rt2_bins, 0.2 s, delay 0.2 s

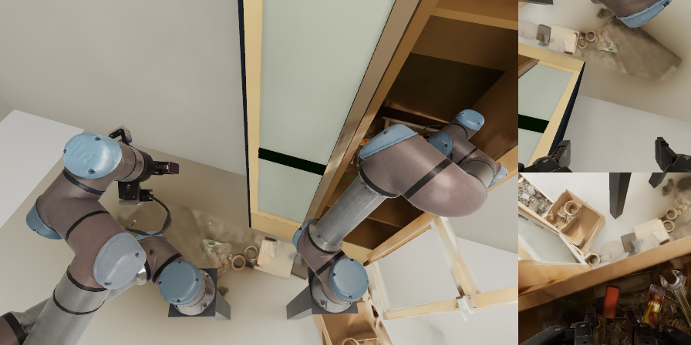R 425 -666 110, -7 1 -100, 64 77 -4, 34. L 261 303 418, 45 0 -89, 1 100 0, 87. Camera -136 33 1062, 52 -2 -86, -2 -100 1

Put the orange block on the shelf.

0 127 128 115 128 128 128 154 128 128 128 128 128 128 1
